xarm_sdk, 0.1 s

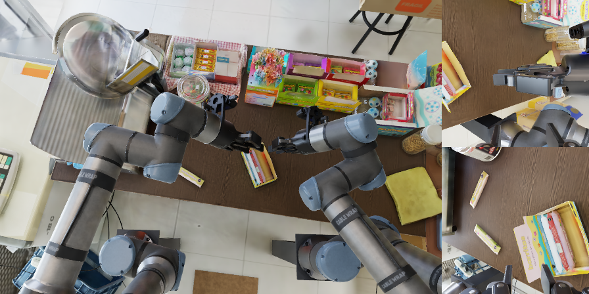R 341 -149 241, 3 58 -82, 1 -82 -58, 33. L 308 -68 360, -8 -70 -71, -8 -71 70, 50. Camera 66 6 1203, 28 2 -96, 3 -100 -1
right.set_servo_cartesian([340.7, -149.3, 240.9, -144.8, -2.0, -0.4])
right.set_gripper_position(317)
left.set_servo_cartesian([308.2, -68.4, 360.4, 135.3, 0.1, -6.7])
left.set_gripper_position(488)

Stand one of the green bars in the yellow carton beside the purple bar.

right.set_servo_cartesian([339.2, -158.0, 271.4, -134.6, -0.1, -7.3])
right.set_gripper_position(311)
left.set_servo_cartesian([308.2, -68.5, 360.6, 135.3, 0.1, -6.7])
left.set_gripper_position(491)
